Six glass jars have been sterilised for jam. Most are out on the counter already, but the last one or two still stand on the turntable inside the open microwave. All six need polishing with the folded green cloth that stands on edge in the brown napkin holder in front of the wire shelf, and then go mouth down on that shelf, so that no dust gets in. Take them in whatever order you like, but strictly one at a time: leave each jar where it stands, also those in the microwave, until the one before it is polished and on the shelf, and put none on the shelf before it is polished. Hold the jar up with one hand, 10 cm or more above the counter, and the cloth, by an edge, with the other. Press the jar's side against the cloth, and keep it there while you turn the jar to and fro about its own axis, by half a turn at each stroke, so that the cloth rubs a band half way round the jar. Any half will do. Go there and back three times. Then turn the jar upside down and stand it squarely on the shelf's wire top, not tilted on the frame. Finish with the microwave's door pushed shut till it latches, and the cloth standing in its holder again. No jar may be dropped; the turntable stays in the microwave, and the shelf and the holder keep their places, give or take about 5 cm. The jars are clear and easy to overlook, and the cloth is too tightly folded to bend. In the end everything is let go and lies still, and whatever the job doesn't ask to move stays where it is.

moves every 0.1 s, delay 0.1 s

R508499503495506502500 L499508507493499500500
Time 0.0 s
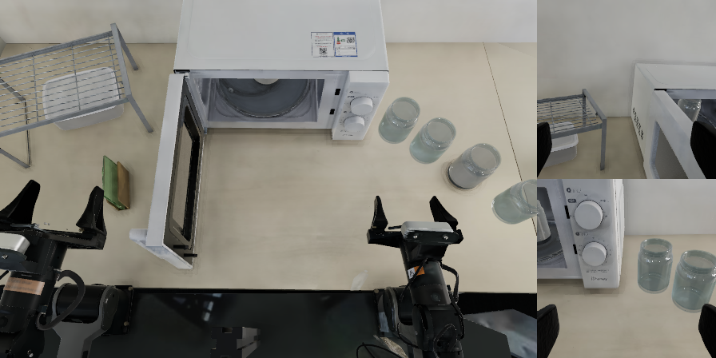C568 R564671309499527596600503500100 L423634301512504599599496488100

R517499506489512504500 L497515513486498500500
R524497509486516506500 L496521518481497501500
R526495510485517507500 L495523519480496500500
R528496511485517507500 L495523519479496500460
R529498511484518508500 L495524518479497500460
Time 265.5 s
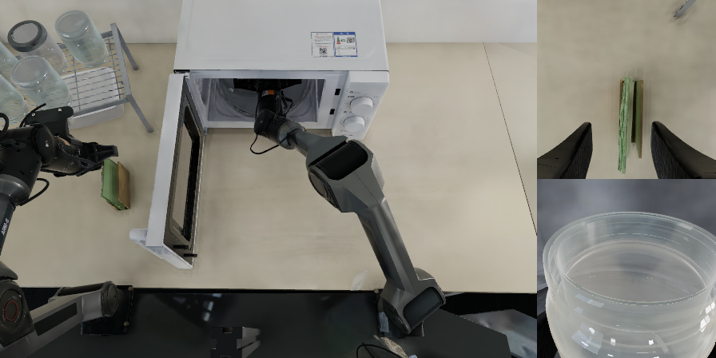C568 R497691410493523597600501507091 L407678332494595530598501518041

L509509490493501498500
L509509491494501499500
L509509491494501499500
L508508491494501499500
R499500500500500500460 L506506493495501499500
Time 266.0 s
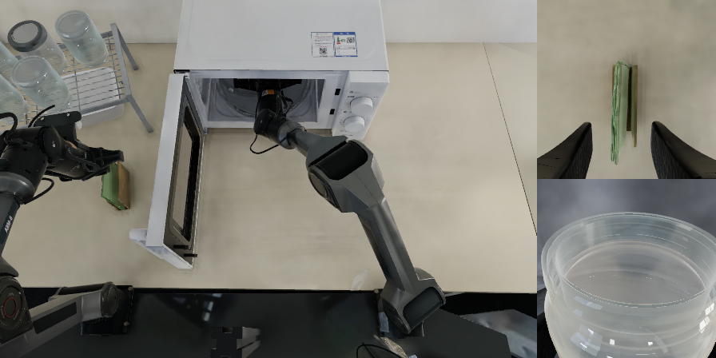C568 R497691410493524597600501507091 L409681329496597524599500517041

R499500500500500500460 L504504494496501499500
R499500500500500500460 L503504495497501499500
R499500499500499500460 L503503496497501499500
R499500499500499500460 L503503496497500499500
R500500499500500500460 L503503496
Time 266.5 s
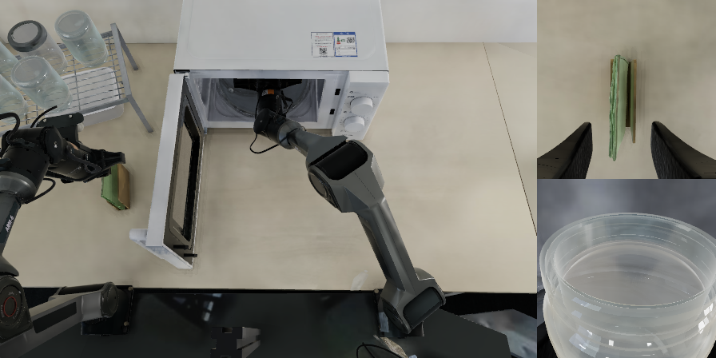C568 R497691410493524597600501507074 L410682329496597523599500516041

L502502497
L502501499
L502500500
hold
hold
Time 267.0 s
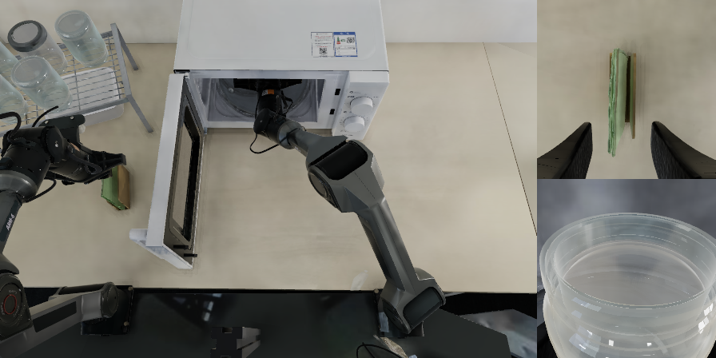C568 R497691410493524597600501507074 L410682328496598520599500516041

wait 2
R500496495
R500491491
R501491484
R501492478
R500492474
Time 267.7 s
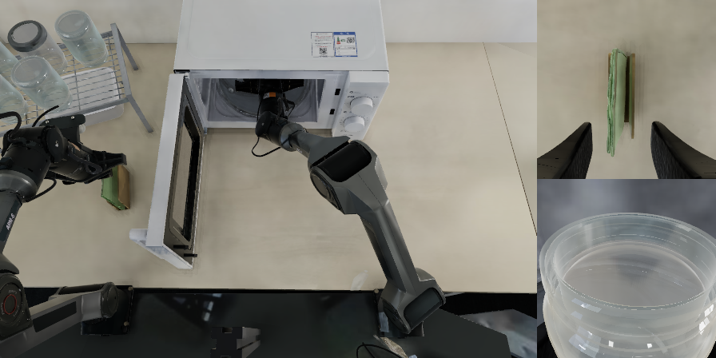C568 R498691407493526596600500507074 L410682328497598520599500516041

R500491474
R499490474
R500490474503500502490
R500484476503500502490
R500478478503500502490
